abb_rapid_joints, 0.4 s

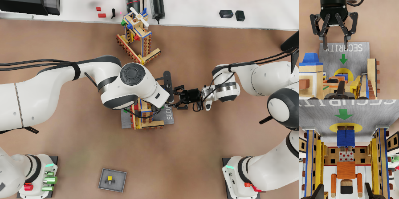R joints 19 21 0 -142 98 108 16, 358 -149 135, -10 96 -27, -99 -11 0, 63. L joints -40 10 -26 -109 9 135 15, 292 -66 304, 15 -25 -96, -98 -12 -12, 0. Camera -12 -4 1117, 35 -4 -93, 0 -100 4
T_ROB_R: MoveAbsJ [19.2,21.2,0.3,-141.7,98.4,107.8,16.3], vmax, fine, tool0;
T_ROB_R: g_MoveTo 63.0;
T_ROB_L: MoveAbsJ [-39.7,9.5,-26.4,-109.1,8.7,135.1,14.7], vmax, fine, tool0;
T_ROB_L: g_MoveTo 0.0;

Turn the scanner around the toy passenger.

T_ROB_L: MoveAbsJ [-36.7,-0.6,-25.8,-120.9,0.9,138.3,21.9], vmax, fine, tool0;
T_ROB_L: g_MoveTo 0.3;
